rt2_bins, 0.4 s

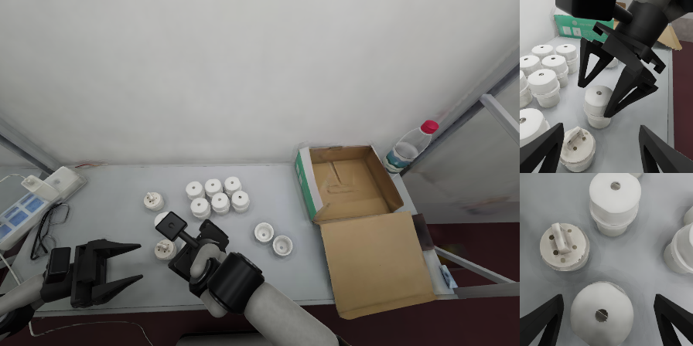R 426 48 58, 37 52 -77, 81 -58 0, 73. L 382 143 113, 30 -92 -25, -95 -31 0, 60. Camera 299 -96 579, 53 -5 -84, -4 -100 3

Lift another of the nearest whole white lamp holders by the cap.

0 128 128 128 128 128 128 46 128 128 128 128 128 128 82
